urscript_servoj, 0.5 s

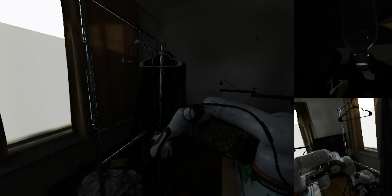R joints -20 80 14 -84 5 215 -19, 769 -154 198, 77 -16 -62, 20 98 0, 28. Camera 204 595 843, 58 -80 -17, -81 -59 0
servoj([-0.3460, 1.4000, 0.2403, -1.4577, 0.0937, 3.7600, -0.3338])
rq_move(174)

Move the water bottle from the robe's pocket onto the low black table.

servoj([-0.3471, 1.4009, 0.2410, -1.4607, 0.0920, 3.7640, -0.3347])
rq_move(115)
